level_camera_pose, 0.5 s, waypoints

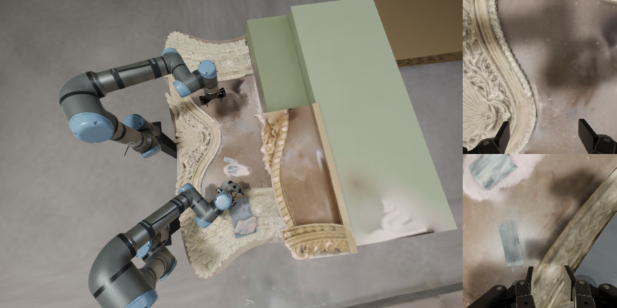R -20 1146 -46, 4 100 4, 76 -1 -65, 41. L -96 974 493, 0 100 0, 92 0 38, 83. Camera 1191, 1 98 19, 100 -1 0
R495787239504600504576499435041 L476744373500600500592500538083

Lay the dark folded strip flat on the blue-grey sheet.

R489797253500600500586500449041 L476743373500600501592500538084
